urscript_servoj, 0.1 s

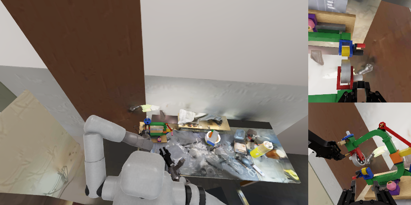R joints -16 51 -49 -108 49 -49 0, 327 -95 132, 81 54 23, 57 -67 -47, 36. L joints -134 7 128 -120 -2 31 -62, 415 63 213, 65 20 -74, -26 96 3, 14. Camera -102 -39 1193, 65 4 -76, 8 -100 2
servoj([-0.2860, 0.8861, -0.8490, -1.8928, 0.8468, -0.8594, 0.0038]) # right
rq_move(125) # right
servoj([-2.3423, 0.1186, 2.2302, -2.1007, -0.0337, 0.5467, -1.0888]) # left
rq_move(203) # left

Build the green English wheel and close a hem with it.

rq_move(123) # right
servoj([-2.3368, 0.1230, 2.2374, -2.0845, -0.0293, 0.5334, -1.0810]) # left
rq_move(255) # left
